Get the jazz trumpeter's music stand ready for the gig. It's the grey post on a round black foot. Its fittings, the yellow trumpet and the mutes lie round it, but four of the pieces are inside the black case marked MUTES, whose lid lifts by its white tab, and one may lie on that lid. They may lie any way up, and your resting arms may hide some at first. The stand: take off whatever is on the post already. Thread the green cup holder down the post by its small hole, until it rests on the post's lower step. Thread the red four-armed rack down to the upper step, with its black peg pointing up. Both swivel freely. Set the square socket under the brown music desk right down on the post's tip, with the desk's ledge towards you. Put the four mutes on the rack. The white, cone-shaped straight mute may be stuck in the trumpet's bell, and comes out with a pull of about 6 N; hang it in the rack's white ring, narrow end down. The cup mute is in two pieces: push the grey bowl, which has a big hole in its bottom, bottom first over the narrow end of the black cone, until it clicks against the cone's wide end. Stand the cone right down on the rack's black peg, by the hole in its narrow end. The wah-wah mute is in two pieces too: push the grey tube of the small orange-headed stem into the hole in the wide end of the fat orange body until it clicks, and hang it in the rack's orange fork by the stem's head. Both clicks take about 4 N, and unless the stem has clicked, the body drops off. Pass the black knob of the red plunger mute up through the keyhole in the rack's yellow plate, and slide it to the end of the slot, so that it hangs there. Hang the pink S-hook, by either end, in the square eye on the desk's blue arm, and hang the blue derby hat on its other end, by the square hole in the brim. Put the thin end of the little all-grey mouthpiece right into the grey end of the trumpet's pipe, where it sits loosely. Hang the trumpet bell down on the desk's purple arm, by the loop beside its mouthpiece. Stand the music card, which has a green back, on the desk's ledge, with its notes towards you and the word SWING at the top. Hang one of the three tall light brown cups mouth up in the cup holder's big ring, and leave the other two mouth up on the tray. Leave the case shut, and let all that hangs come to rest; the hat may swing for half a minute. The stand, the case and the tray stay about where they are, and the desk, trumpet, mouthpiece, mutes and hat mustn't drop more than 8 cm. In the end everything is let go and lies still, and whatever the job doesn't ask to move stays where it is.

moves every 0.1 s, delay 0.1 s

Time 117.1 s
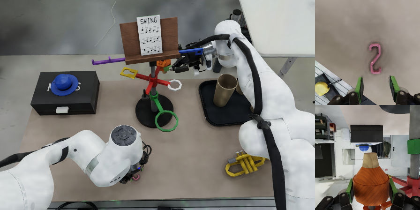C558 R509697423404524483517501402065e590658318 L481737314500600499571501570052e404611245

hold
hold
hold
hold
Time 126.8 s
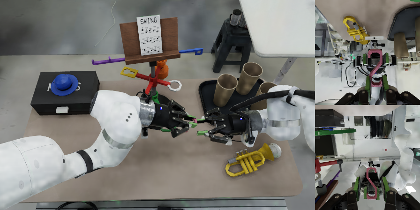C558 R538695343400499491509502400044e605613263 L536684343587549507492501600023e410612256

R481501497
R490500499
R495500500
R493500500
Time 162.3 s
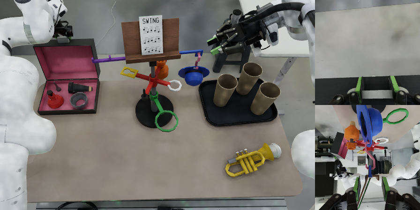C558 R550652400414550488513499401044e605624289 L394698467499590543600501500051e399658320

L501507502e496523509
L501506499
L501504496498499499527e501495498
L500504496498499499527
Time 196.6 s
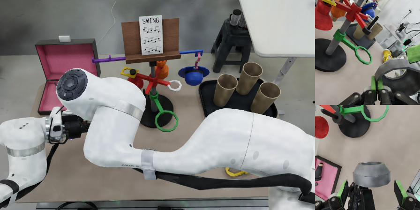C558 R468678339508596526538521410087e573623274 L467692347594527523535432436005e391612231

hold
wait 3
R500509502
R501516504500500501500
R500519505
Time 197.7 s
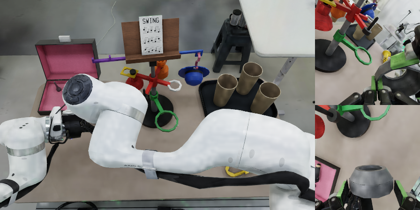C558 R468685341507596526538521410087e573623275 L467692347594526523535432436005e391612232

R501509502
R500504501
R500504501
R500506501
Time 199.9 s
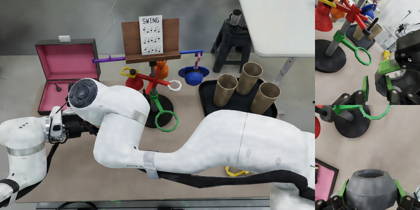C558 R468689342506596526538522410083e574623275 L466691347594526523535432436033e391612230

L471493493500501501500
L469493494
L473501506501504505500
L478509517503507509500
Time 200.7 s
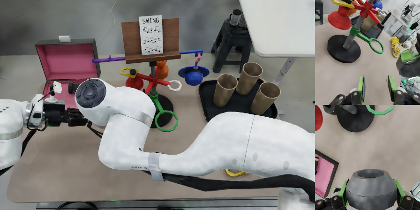C558 R468688341498597526547524415083e578620271 L447694355590541514538442428050e392611240

R502497490501483509490 L481512525503508511516
R503497491500483509490 L482512525503508510506
R503497491501483509490 L481512525503508510500
R503496491501483509490 L480512526503508511500
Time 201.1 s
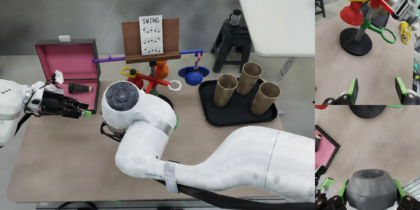C558 R468686337479595524564532430083e585615260 L438699366583555507538451421071e394611253

R504496491501483509490 L481512526503508511500
R504496492500483509490 L482511525504507511500
R503496492501483509490 L481513525503507510500
R502496491501483509490 L481512525503508511500
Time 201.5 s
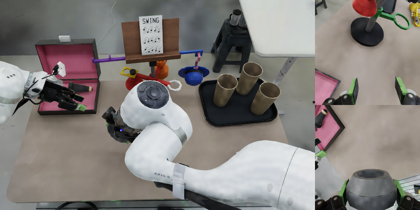C558 R469684333462591517575541449083e589613251 L430704376574567501536462415070e396613266

R502495490501483509490 L481512527503508511500
R503494491500483509490 L481511526503508511500
R503495492500483509490 L481512525503508510500
R503496491501482509490 L481512526503508510500
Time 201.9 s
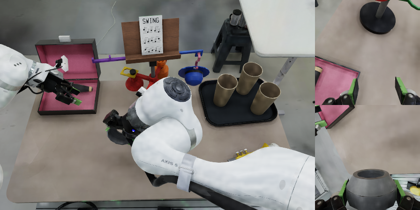C558 R469682329448585507580552469083e591612247 L422709387562578497532472409070e397616277

R503495491501483509490 L481512526503508511500
R504494490500483509490 L481511525503508511500
R504494490501483508490 L481511526503508511500
R503494491501483509490 L481512526503507511500
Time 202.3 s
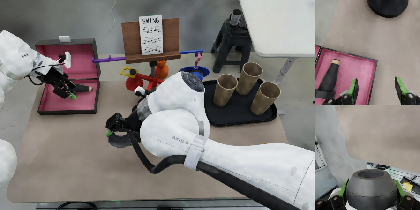C558 R470680325438578492578562491083e593612246 L414714397549587495525481405070e399621287

R503492488506489510490 L481512526503507511500
R504490486511495512490 L481511526504508511500
R505491482514500512490 L481512527504508511500
R505491481514501512490 L482512527503508511500
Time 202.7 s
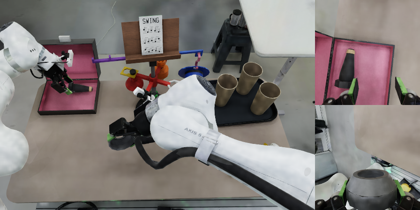C558 R471677320428569491568573510083e597612241 L405719408533594496517489402070e400627295

R505493487513501512490 L482512526503508511500
R505493487512500511490 L481511527503507511500
R505493488511500510490 L481512526504507510500
R504493490510501508490 L484511524503507509500
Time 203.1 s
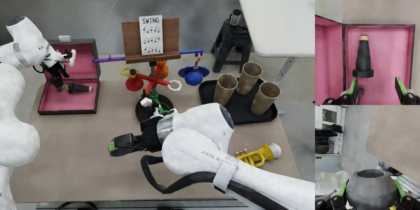C558 R472673314418557502556580524083e603613230 L397723419518598497507496400070e402634303

R503497495506501505490 L490508516502505506500
R503498496504501504490 L496510508501502503500
R503498498504500504490 L499514503500501502500
R503498496504500503490 L500517503
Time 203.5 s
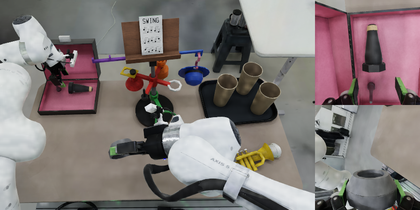C558 R473671311413549508549581532083e607614226 L393728424510599499502499400070e402639308

R503498496504500502490 L501514504501501501500
R502498498503501502490 L500508503
R503498497503501503490 L500504501
R503497496505501504490 L502502501
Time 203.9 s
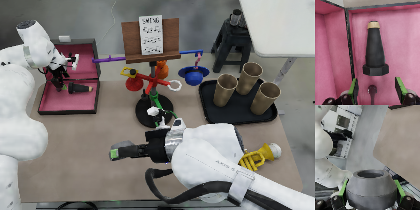C558 R473671309412546510546581536083e608614225 L392732425509600499502499400070e403640309

R503497496505501504490 L502501501
R503498495505501504490 L502501501
R503497495505500504490
R504498497503500503490
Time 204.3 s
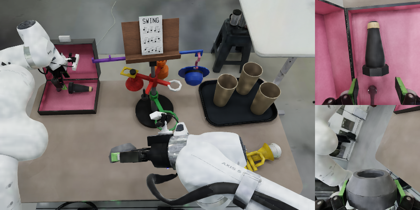C558 R473669307409540512542581541083e610615223 L393732425509600499502499400070e403640309

R503500499
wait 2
R502501501
R502501501
hold
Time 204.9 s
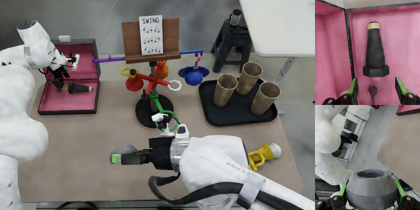C558 R474669307409539513540581542083e610615222 L393732425509600500501499400070e403640309

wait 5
L500509500
L501517500
L502519500
L501509500
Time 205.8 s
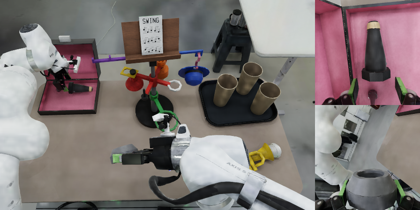C558 R474669307409539513541581542083e611615222 L393737425509600499501499400070e403641310

L500504500
L500506500
L501509500
L501508500
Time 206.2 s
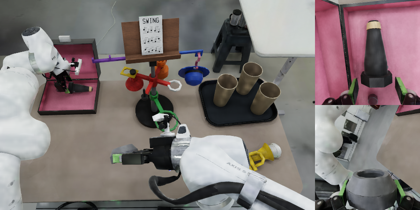C558 R474669307409539513541581542083e611615222 L393740425509600499501499400070e403642310

L500503500
L500503500
L501506500
L501508500
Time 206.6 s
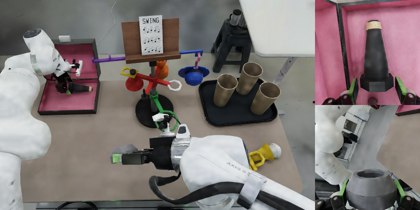C558 R474669307409539513541581542083e611615222 L394743425509600500501499400070e403642311

L500504500
hold
L500499500500500500460
L500499500500500500460
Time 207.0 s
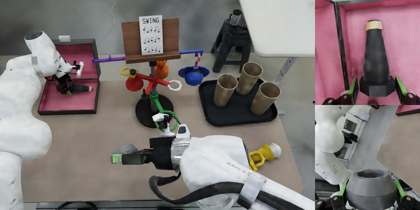C558 R474669307409539513541581542083e611615222 L394744425509600500501500400069e403643311

L500500499500500500460
L500500499500500500460
L500500499500500500460
L500500500500500500460
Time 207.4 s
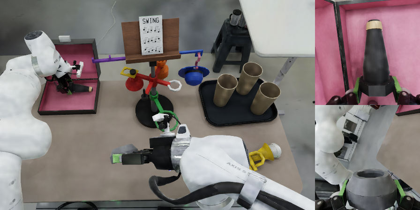C558 R474669307409539513541581542083e611615222 L394744425509600500501500400057e403643311

hold
R499498503 L500490500
R497497507 L500479500
R496497509 L500467498500501500490
R496499509 L501465496
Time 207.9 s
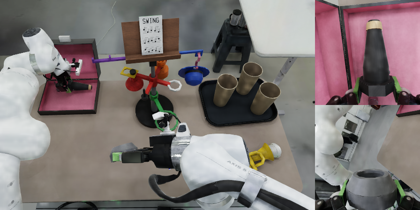C558 R474668308409538513540581542083e610615223 L394738425510600500501500400057e403641310

R498499506 L501477497500501500490
R498498505 L506485488501506498490
R497499506 L511489478502510497490
R497500506 L514486471504511496490
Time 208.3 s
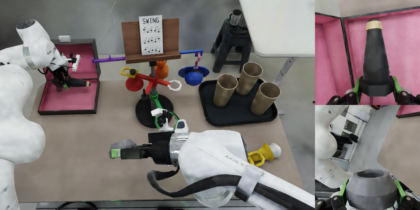C558 R473667310409538513540581542083e609614224 L396729422511599500494501400057e402636305

R498500503 L514486471504511496490
R500500501 L516490474504511497490
L517489475504511497490
L518487475504511497490
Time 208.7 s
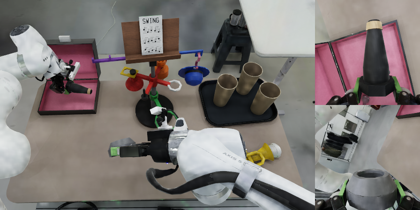C558 R473667311409538513540581542083e608614225 L403723410517599503477507403057e402625293

L517487475504511496490
L518488477504510497490
L519488477504510497490
L521487478504510497490
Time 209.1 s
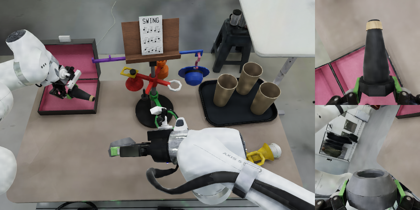C558 R473667311409539513540581542083e608614225 L410717400522597505462514409057e401618281

L520487478504509497490
L520487479504509498490
L521486479504509498490
L522486480504509498490
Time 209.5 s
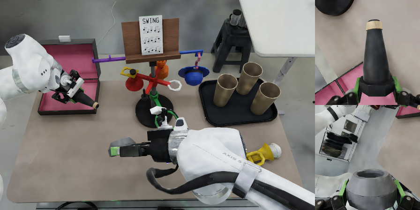C558 R473667311409539513541581542083e608614225 L419712391526596507449520416057e400614270

L522486481504509498490
L522486481504509499490
L521485481504509499490
L521485481504508499490
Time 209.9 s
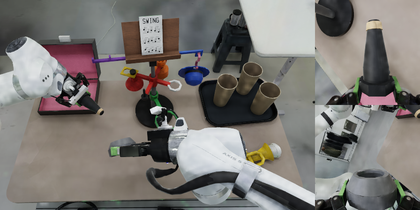C558 R473667311409539513541581542083e608614225 L429705382529595509438526426057e399612261

L521485482504508499490
L522485483504508499490
L522484483503507499490
L522483483503507500490
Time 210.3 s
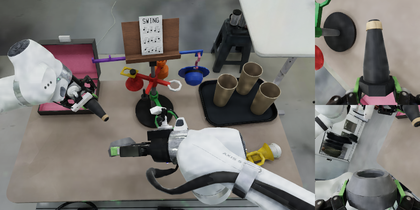C558 R473667311409539513541581542083e608614225 L438699375531594511429531436057e398611252

L522482483503508500490
L521482483503508501490
L520482483503507501490
L520480483503507501490
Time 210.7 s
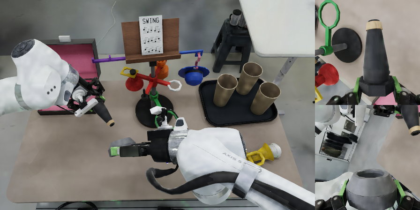C558 R473667311409539513541581542083e608614225 L448691368532594512422533447057e397610245

L520479483503507501490
L519478483503508502490
L519476484503507502490
L518475483502507502490
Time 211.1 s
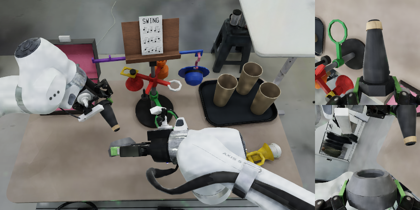C558 R473667311409539513541581542083e608614225 L457682360531594513416534458057e395611239

L509485490501504502490
L508484491501504502490
L510479489502505503490
L515471483502506503490
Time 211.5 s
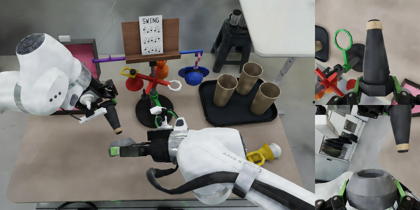C558 R473667311409539513541581542083e608614225 L462675355529595513411532466057e395611236

L509480488501504503490
L504486493500503502490
L503487494500502502490
L504483492500502502490
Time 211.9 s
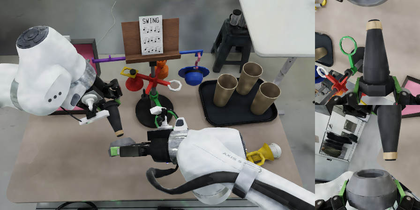C558 R473667311409539513541581542083e608614225 L466666350526596513408529473057e394612234

L502487493500502502490
L501490496
L501492497500501501490
L501493496500501502490
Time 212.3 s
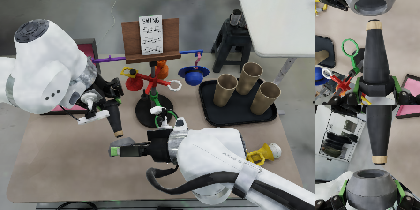C558 R473667311409539513541581542083e608614225 L467661348525596513407527476057e394612233

L502493496
L502493497500501501490
L501493497
L500495498
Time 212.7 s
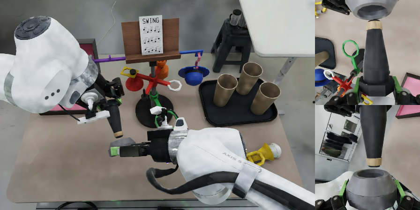C558 R473667311409539513541581542083e608614225 L467659346523596513406525477057e394612233

L500497500
hold
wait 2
R497499507
R495498513499501500490
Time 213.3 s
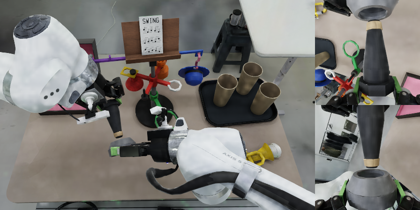C558 R473667312409539513541581542083e608614225 L467658346523596513406525478057e394612233

R492495521
R491494523
R492492522
R494495518
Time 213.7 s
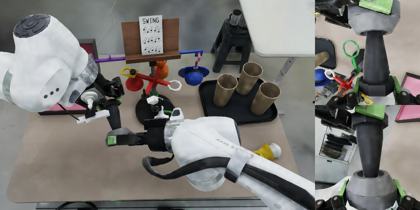C558 R470665320409539514541581541083e604613230 L467658346523596513406525477057e394612233

R495496514
R497498507
R497499506
R497498507
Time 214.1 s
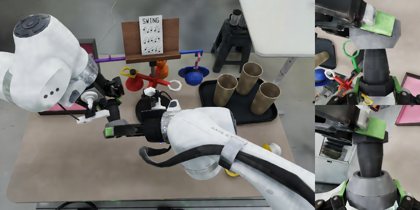C558 R469663324409539514541581541083e602612234 L467658346523596513406525477057e394612233

R497498509
R497499509
R497499507
R497497507
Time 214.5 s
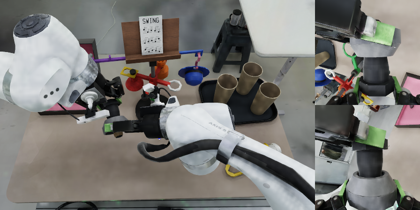C558 R468662327409539514541581541083e601612236 L467658346523596513406525477057e394612233

R498499506
R499500504
R499501501
hold
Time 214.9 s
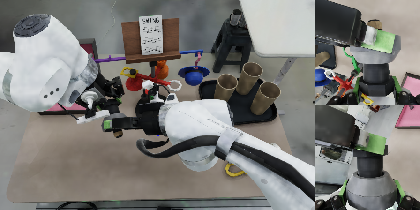C558 R467662329409539514541581541083e600612237 L467658346523596513406525477057e394612233

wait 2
R498500503
R498498506
R498498506
R498498506
R498498506
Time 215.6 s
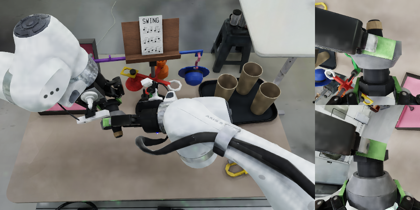C558 R466661331409539514541581541083e599612239 L467658346523596513406525477057e394612233

R499498506
R499498506
R498498506
R498498506
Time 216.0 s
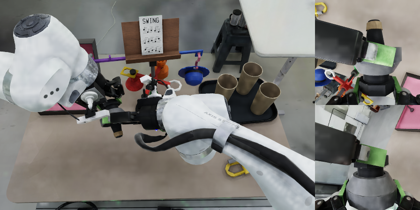C558 R466660333409539514541581541083e598612240 L467658346523596513406525477057e394612233

R498499506
R499498507
R499497507
R499498507
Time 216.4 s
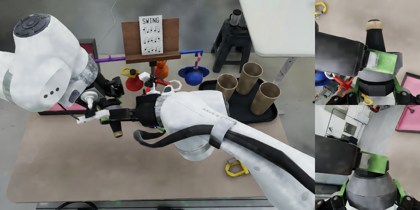C558 R465660335409539514541581541083e597612242 L467658346523597513406525477057e394612233

R499498506
R498498506
R498497508
R498496510 L501501498
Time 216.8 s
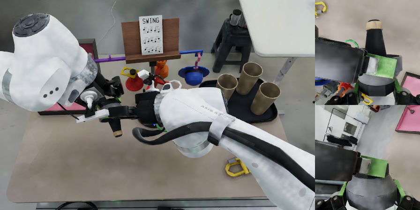C558 R464659336409539513541581541083e597612243 L467658347523596513406525477057e394612233

R499496510 L502501497
R500496508 L503501495
R501497507 L504502494
R501497507 L504502494
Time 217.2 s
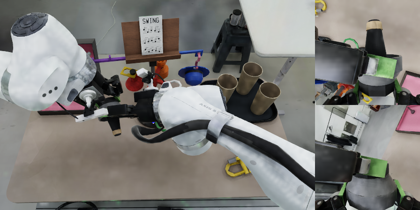C558 R464659337409539512541581542083e596612244 L466658347523596514406526477057e394612233

R501497507 L504502494
R501497507 L504502494
R501497507 L504502494
R501497507 L504502494
R501497507 L504502494
R501497507500501500514 L504502494
R501497507500501500505 L504502494
R501497507500501500505 L504502494
R500498506 L503501496
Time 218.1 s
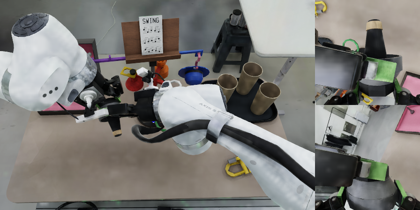C558 R464658338409539513541581541086e596612244 L467658346523596513406525477057e394612233

R509497498 L498499502
R519492497
R530488495
R532489495
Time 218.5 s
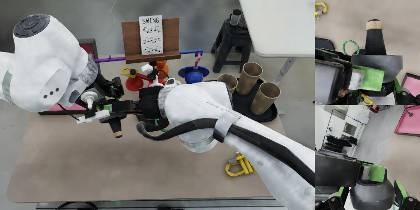C558 R469656338409539513541581541087e598612241 L467658346523596513406525477057e394612233

R533495497498497499500
R534499499496495498500
R535502502495495497500
R534501502496496497500
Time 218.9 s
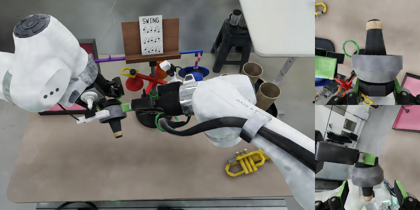C558 R484654338409542507541582540087e604612234 L467658346523596513406525477057e394612233

R533501500496496497500 L507489505504498504490
R534501501496496498500 L513478511507495508490
R535501502496497498500 L520471514509492511490
R534501502497497498500 L518473515510491512490
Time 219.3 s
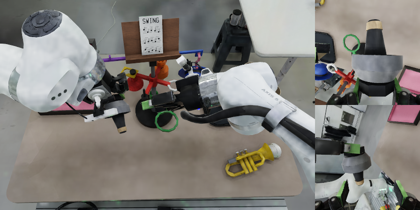C558 R496655339411545501542583537087e606613232 L471652349515597521405520475057e397611235

R534501501497497498500 L516477515512492512490
R534500502497497498500 L515480512512494512490
R534500502497498498500 L513486513513495512490
R533499502497498498500 L513488514514495511490
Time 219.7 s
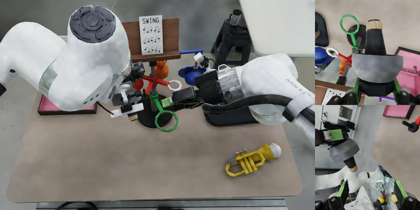C558 R511655340412547495543583535087e608613231 L478643354496592539406509468057e403611241

R533500502497498498500 L512491512514495511490
R534500503497498498500 L511493512514496510490
R534500503497498498500 L510497513515497510490
R533500503497498498500 L510498513516498509490
